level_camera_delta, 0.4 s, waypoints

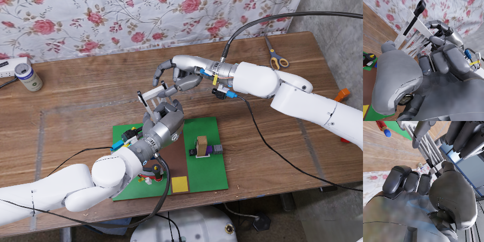R -60 665 435, -66 64 -39, 35 -20 -92, 31, tips -69 -144 225, -66 -188 228, -24 -140 128, -9 -151 127, 10 -155 115. L -66 722 413, -36 20 91, 90 -19 39, 73, tips -77 132 210, -80 222 209, -31 151 116, -11 156 108, 6 158 101. Camera 1037, 0 89 45, 100 0 0

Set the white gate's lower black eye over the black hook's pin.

R499501499501500500469t505490497i505514496 L500500500500500500457t500500500r500500500l500500500
